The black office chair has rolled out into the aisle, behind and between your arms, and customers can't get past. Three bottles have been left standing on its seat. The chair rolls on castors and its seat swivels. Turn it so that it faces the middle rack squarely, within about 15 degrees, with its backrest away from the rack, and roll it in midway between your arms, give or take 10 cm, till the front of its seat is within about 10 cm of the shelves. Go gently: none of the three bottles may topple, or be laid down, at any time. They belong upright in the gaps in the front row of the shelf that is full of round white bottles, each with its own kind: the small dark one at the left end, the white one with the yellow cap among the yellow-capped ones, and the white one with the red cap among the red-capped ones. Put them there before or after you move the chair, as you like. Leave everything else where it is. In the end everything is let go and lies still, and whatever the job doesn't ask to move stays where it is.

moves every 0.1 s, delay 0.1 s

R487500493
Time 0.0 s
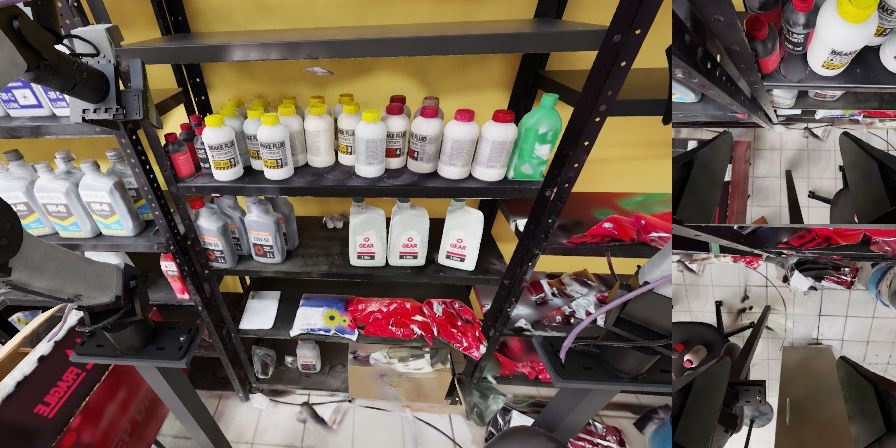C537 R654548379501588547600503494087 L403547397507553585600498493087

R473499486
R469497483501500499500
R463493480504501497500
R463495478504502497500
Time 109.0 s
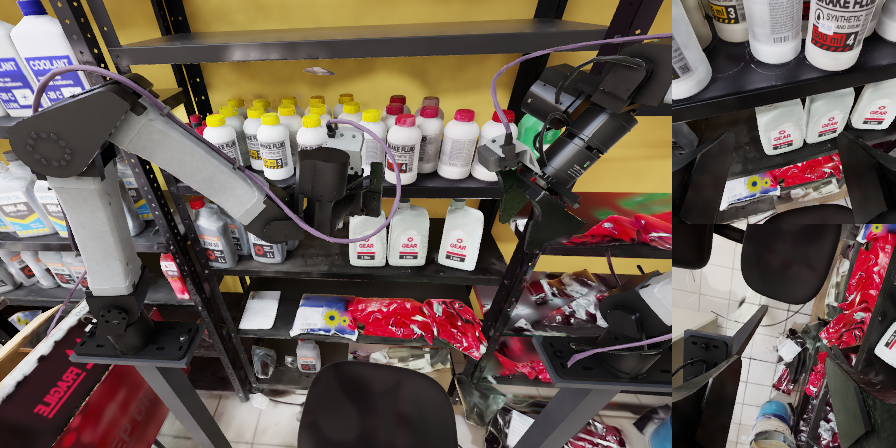C537 R572580343445583493489501599069 L507580385535507593594500465084

L468513479500515502500
L467514478500515502500
L480511483500512502500
L481512485499511502500
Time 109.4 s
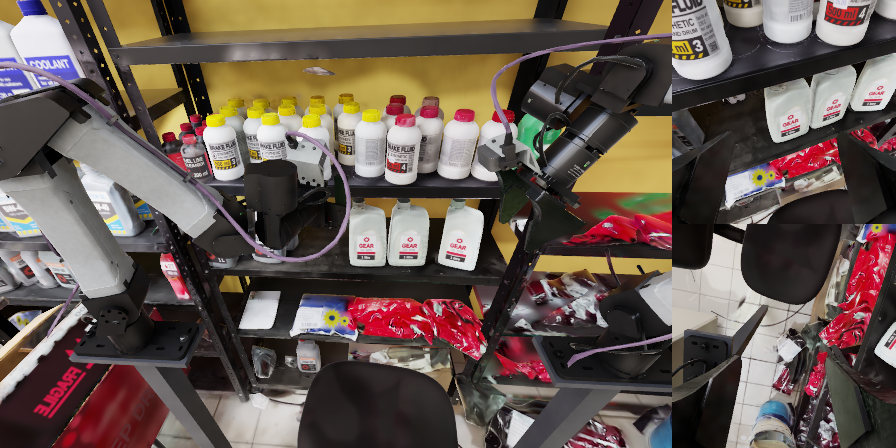C537 R572580343445583493489501599069 L494582380544506589590499456084

L483514486499511503500
L477517486499511505500
L484514488499509504500
L488514489499509504500
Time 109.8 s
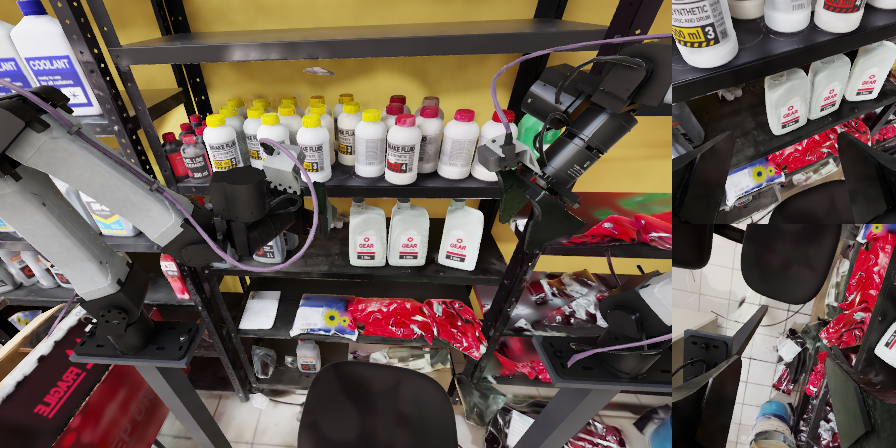C537 R572580343445583493489501599069 L488582376551505586586498449084

L489516491499508505500
L488517492499507506500
L490515493499506505500
L491516493499506505500
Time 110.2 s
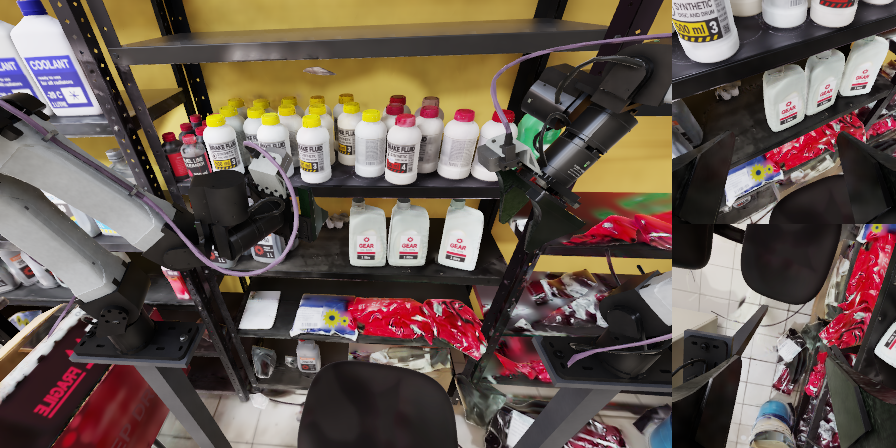C537 R572580343445583493489501599069 L485582374555504583584497445084

L490518494499505506500
L490518494499505506500
L491516494499505506500
L494516495499505506500
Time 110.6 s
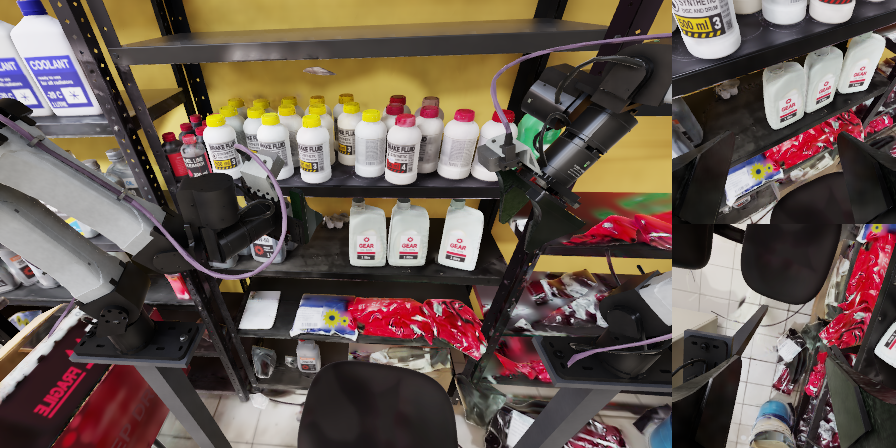C537 R572580343445583493489501599069 L483583373557504582582497443084

L496516496499504506500
L497518497499503507500
L498518497499503507500
L498517497499503507500
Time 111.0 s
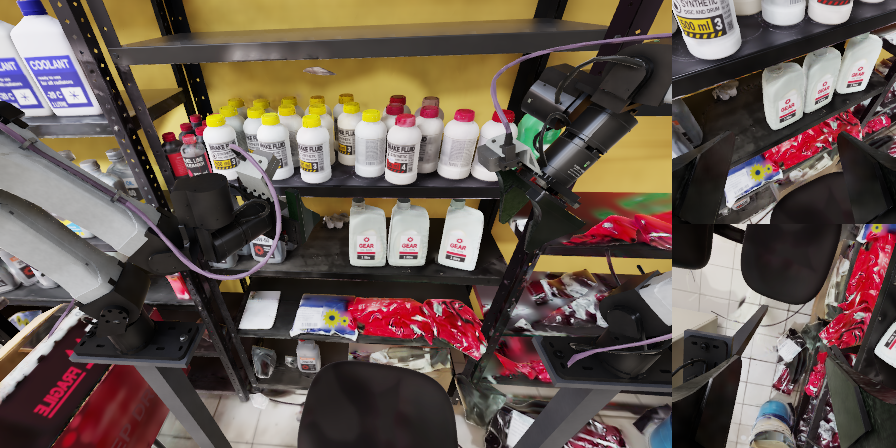C537 R572580343445583493489501599069 L482583373558503582582498442084

L498517497498503506500
L498515497498502506500
L499512498499501505500
L499510499499501504500
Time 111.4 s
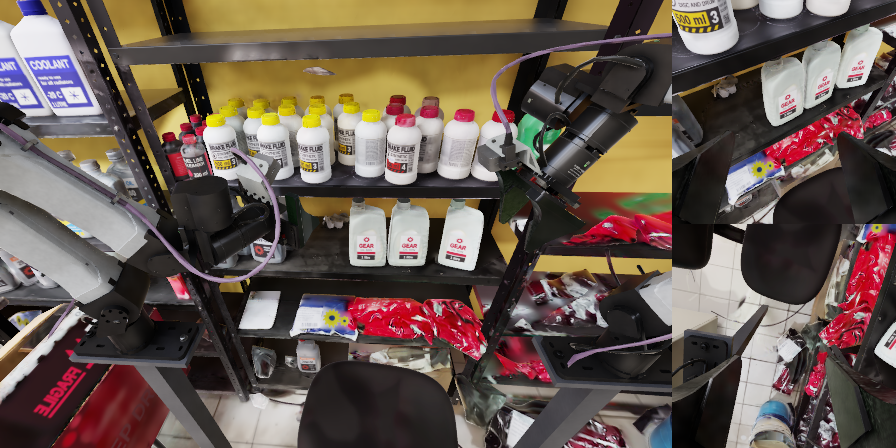C537 R572580343445583493489501599069 L482585373559505581581499441084

L499508499499501504500
L499507499499500503500
L499505500
L500502500
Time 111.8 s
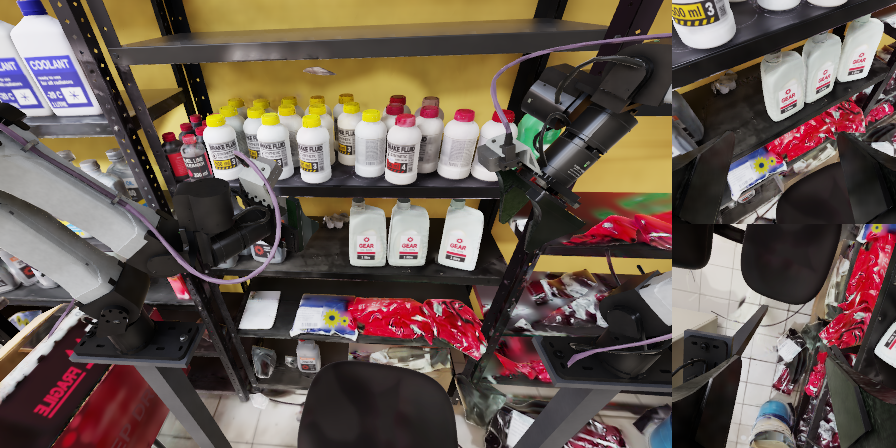C537 R572580343445583493489501599069 L482587372560507580580501440084

hold
hold
hold
hold
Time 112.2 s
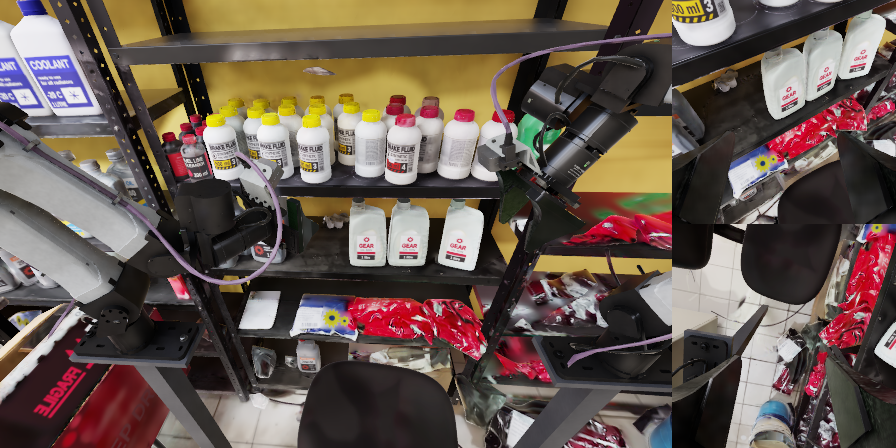C537 R572580343445583493489501599069 L482587372560508580580502440084

hold
hold
hold
hold
